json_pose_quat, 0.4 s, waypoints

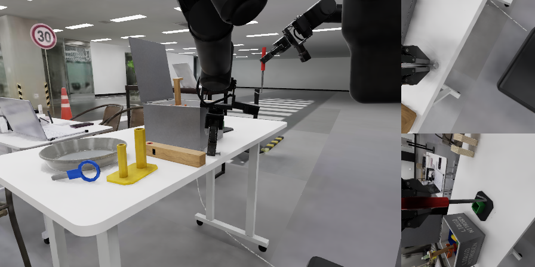R 403 -245 320, 62 45 -64, -58 82 1, 18. L 361 225 16, 8 4 -100, -51 86 0, 6. Camera -48 826 240, 59 -78 -23, -80 -60 0
{"right": {"position": [0.403, -0.245, 0.320], "rotation": [0.403, -0.272, 0.864, 0.132], "gripper": 0.018}, "left": {"position": [0.361, 0.225, 0.016], "rotation": [0.044, -0.264, 0.964, 0.010], "gripper": 0.006}}

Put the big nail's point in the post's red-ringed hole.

{"right": {"position": [0.404, -0.245, 0.320], "rotation": [0.402, -0.271, 0.865, 0.131], "gripper": 0.004}, "left": {"position": [0.361, 0.225, 0.066], "rotation": [0.042, -0.262, 0.964, 0.010], "gripper": 0.000}}
